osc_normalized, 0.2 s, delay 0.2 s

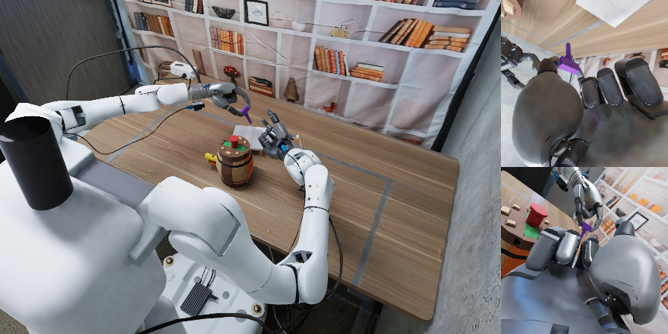R 575 -79 264, 31 84 44, -22 -38 90, 47, tips -66 -135 233, -63 -194 232, -28 -136 138, -7 -141 132, 7 -152 120. L 624 32 220, -1 -70 -71, 100 -5 3, 35, tips -66 145 221, -67 192 221, -32 148 125, -15 158 120, 5 162 111. Camera -231 -439 965, 60 31 -73, 46 -89 0

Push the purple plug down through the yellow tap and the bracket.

[-0.060, 0.039, 0.027, -0.076, -0.097, 0.032, -0.06, 0.000, 0.000, 0.000, 0.000, 0.000, 0.000, 0.000, 0.000, 0.000, 0.000, 0.000, 0.000, 0.000, 0.000, 0.000, -0.095, 0.129, -0.074, 0.137, -0.008, 0.006, 1.00, 0.000, 0.000, 0.000, 0.000, 0.000, 0.000, 0.000, 0.000, 0.000, 0.000, 0.000, 0.000, 0.000, 0.000, 0.000]
